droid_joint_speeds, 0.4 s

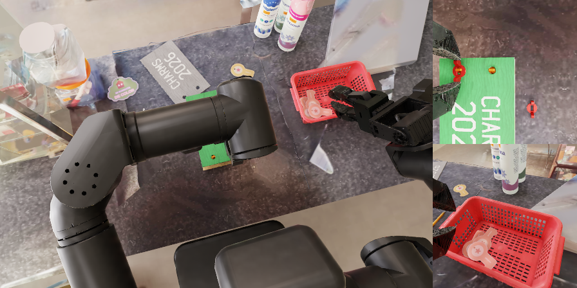R joints 25 -56 -33 -143 -156 -12 -71, 412 -319 144, 61 20 -77, -73 -25 -64, 23. L joints -111 6 -95 -97 -88 -85 14, 355 -37 95, 0 0 -100, 100 -1 0, 33. Camera 166 54 931, 25 -6 -97, -25 -97 0

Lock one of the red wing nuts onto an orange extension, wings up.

[0.00, 0.00, 0.00, 0.00, 0.00, 0.00, 0.00, 0.75, -0.01, 0.00, -0.02, 0.00, -0.02, 0.01, 0.05, 0.49]
